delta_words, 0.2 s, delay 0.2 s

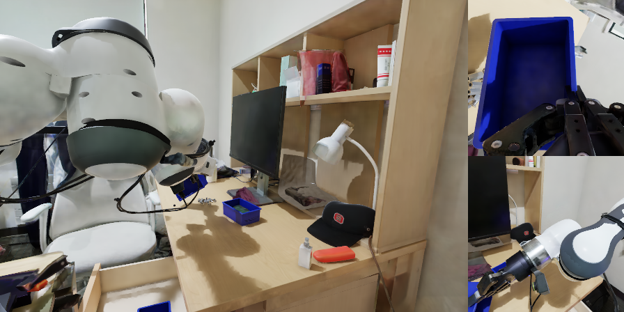R -196 230 939, -27 44 86, -52 -82 25, 4. Camera 390, 0 16 99, 100 -2 0

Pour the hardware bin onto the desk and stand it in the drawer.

R left 47 down 32 near 87 tipnear 22 cw 17 tipleft 32 close 4
